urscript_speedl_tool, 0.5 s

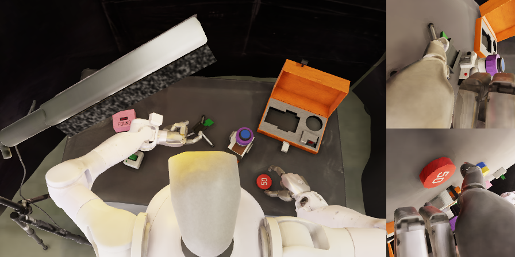R 307 1236 218, -55 82 13, -24 -1 -97, 78, tips -49 -59 200, -48 -152 197, -18 -80 97, 2 -80 89, 20 -86 80. L -8 1156 434, 66 24 71, 75 -15 -65, 60, tips -47 69 199, -44 141 199, -16 78 99, 5 79 94, 23 83 83. Camera 1272, -1 94 34, 100 1 0

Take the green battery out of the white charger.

speedl(in_tool([0.009, 0.000, 0.052, 0.00, 0.00, 0.00]), a=5) # right
rq_move(52) # right
set_thumb([0.000, 0.000, 0.000]) # right
set_index([0.000, 0.000, 0.000]) # right
set_middle([0.000, 0.000, 0.000]) # right
set_ring([0.000, 0.000, 0.000]) # right
set_little([0.000, 0.000, 0.000]) # right
speedl(in_tool([-0.025, -0.070, -0.234, 0.16, 0.04, -0.37]), a=5) # left
rq_move(123) # left
set_thumb([0.004, 0.007, -0.001]) # left
set_index([0.004, -0.009, 0.000]) # left
set_middle([0.000, 0.000, 0.000]) # left
set_ring([0.000, 0.000, 0.000]) # left
set_little([0.000, 0.000, 0.000]) # left
